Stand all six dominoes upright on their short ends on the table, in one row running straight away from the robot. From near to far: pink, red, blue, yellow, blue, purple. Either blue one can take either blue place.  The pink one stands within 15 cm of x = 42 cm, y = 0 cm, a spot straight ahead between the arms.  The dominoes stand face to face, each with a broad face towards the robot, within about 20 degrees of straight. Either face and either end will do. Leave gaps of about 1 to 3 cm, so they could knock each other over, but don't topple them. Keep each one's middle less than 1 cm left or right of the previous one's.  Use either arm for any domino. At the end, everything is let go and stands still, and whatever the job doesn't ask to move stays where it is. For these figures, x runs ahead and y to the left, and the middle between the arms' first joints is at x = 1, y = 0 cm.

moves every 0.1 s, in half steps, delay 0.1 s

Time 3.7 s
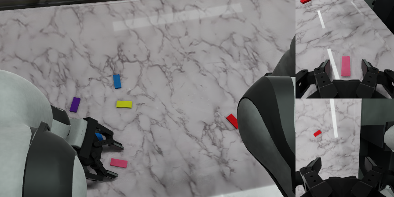C565 R556666307498600496510496401085e570578193 L482734312570570488483500401055e458587263

L498500500500500502460
L498500500500500502460
L498500500500500502463
L498500500500500502472
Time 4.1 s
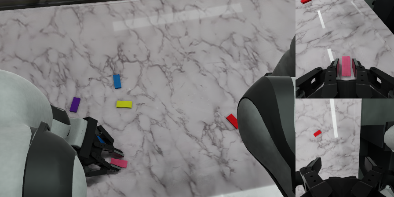C565 R556666307498600496510496401085e570578193 L482734312570570488483500401023e458587263

L498500500500500502481
L498500498500500502483
L498500498500500502483
L498494500500500502483
L498488500
L500466500491494507490
L504446500483490510490
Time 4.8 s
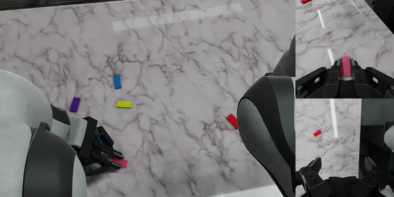C565 R556666307498600496510496401085e570578193 L481734312570570488484499401017e458586262

L510420501465480520490
L518402500450470528490
L526404501439460537490
L522426499450466530490
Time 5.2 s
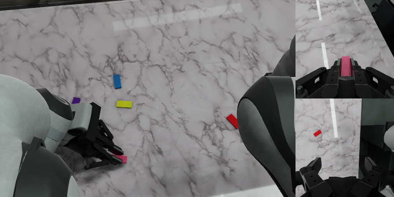C565 R556666307498600496510496401085e570578193 L483724313563575480498476403017e459582256

L525438497446462534490
L515460490456470527490
L515470492447464536490
L511478493456470529490
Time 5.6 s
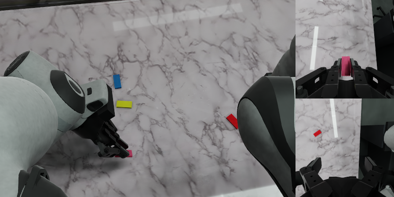C565 R556666307498600496510496401085e570578193 L486717314555579474518458411017e460579250

L517478496445460540490
L512482497456468533490
L516488502448460546490
L512496501457468537490
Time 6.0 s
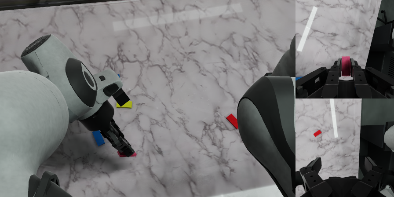C565 R556666307498600496510496401085e570578193 L489714314547581465542445428017e462579250

L518500504445458552490
L520506504440448563490
L513508506449458556490
L519510508446452566490
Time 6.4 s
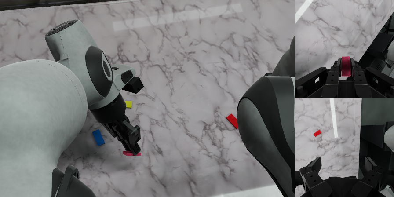C565 R556666307498600496510496401085e570578193 L492713314536581454569444455017e466582254

L519518506445448576490
L521524507441444586490
L520538504450450583490
L518550502457458575490
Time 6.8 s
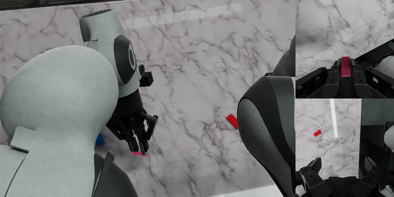C565 R556666307498600496510496401085e570578193 L497715314521577439595470495017e473588261

L508556499469470561490
L502554496476480546490
L494544497484488530490
L492532497487494521490
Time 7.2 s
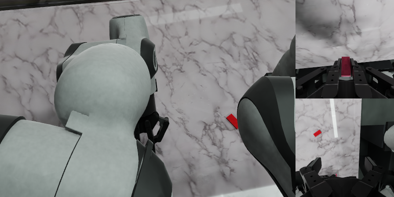C565 R556666307498600496510496401085e570578193 L500724313512573432599494511017e480596268

L490518499492496513490
L492508499495498509490
L494502499495500507490
L494498499495500505490
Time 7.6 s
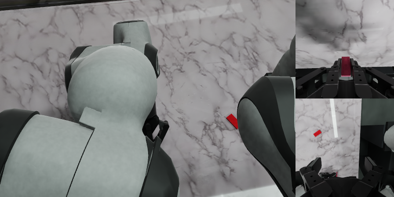C565 R556666307498600496510496401085e570578193 L499727312511572431599497513017e482599270

L496498500495502505490
L496498500495502505490
L496498500495502505490
L494496497495502505490
L496498500
